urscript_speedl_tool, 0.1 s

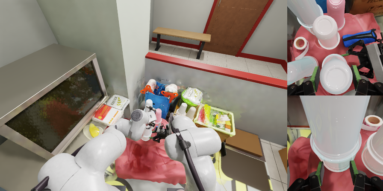R 80 1047 498, -81 54 23, 28 0 96, 55. L 45 870 517, 23 89 40, 87 0 -50, 64. Camera 1111, 1 73 69, 100 -1 0

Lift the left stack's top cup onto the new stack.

speedl(in_tool([0.000, 0.000, 0.000, 0.00, 0.00, 0.00]), a=5) # right
rq_move(97) # right
speedl(in_tool([0.090, 0.000, -0.170, 0.00, 0.00, 0.00]), a=5) # left
rq_move(70) # left
